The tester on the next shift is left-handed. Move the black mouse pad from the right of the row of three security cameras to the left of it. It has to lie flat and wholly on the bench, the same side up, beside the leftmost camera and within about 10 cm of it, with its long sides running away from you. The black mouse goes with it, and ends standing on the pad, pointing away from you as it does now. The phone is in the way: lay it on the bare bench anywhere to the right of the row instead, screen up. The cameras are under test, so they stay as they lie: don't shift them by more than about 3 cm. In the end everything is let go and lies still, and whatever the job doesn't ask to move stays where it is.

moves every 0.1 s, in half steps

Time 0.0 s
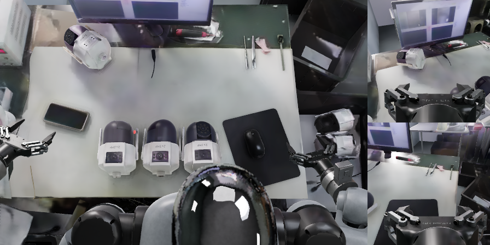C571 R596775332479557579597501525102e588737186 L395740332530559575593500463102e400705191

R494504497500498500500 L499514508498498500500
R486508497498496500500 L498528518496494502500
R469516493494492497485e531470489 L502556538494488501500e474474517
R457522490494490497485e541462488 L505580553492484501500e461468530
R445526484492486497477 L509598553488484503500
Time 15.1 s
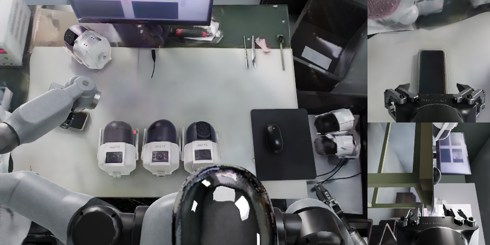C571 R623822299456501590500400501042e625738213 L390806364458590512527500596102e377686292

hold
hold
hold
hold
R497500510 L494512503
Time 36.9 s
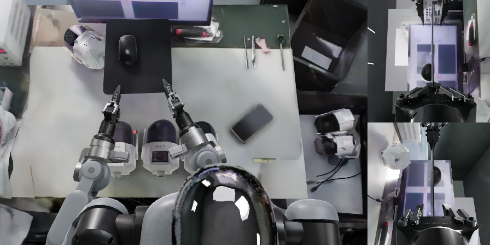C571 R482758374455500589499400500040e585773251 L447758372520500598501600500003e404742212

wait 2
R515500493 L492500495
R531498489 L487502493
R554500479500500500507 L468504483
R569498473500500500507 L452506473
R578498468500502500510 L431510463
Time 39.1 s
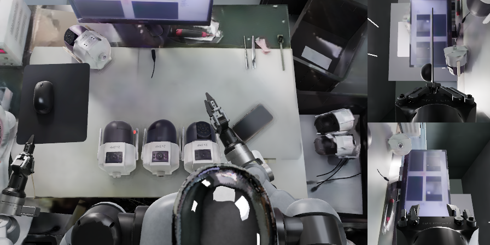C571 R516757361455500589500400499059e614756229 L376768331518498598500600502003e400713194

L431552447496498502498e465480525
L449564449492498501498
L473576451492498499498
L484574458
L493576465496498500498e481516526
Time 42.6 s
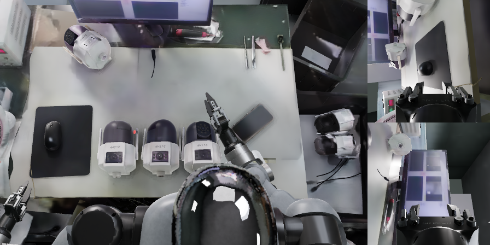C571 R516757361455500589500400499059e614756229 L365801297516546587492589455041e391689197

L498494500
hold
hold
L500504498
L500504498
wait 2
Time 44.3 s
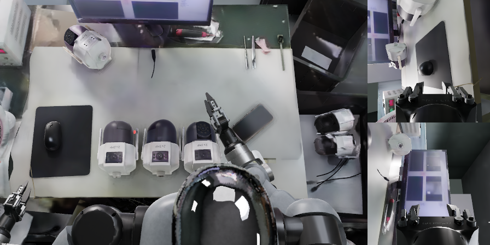C571 R516757361455500589500400499059e614756229 L365801297516546587492589454041e391688197

done
